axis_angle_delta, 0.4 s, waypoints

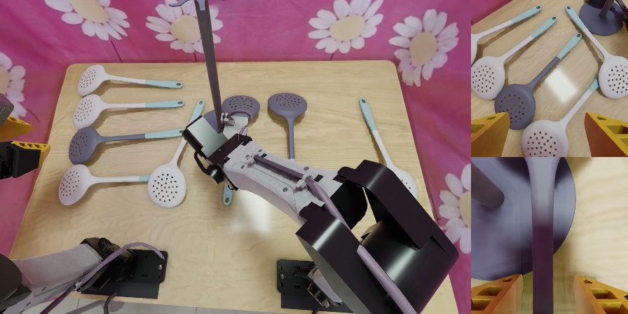R 285 -15 23, 45 -5 -89, -8 -100 1, 40. L 223 349 224, 52 -40 -75, -61 -79 0, 60. Camera 64 -47 614, 34 5 -94, 6 -100 -3

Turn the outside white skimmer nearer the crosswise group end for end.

right position: -0.8 0.1 3.0; rotation: 0.05 0.97 0.25 1.0; gripper: 4.2
left position: 0.0 0.0 0.0; gripper: 6.0
